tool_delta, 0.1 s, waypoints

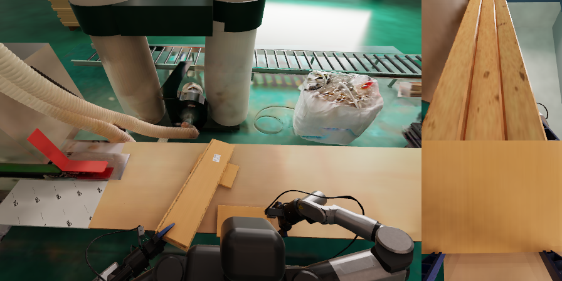R 311 1029 308, -37 93 2, 6 1 100, 102. L -184 929 253, 69 12 72, 5 -99 12, 55. Camera 1046, -1 76 65, 100 1 0

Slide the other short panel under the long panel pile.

R533498512500498499501 L501491498501501500459
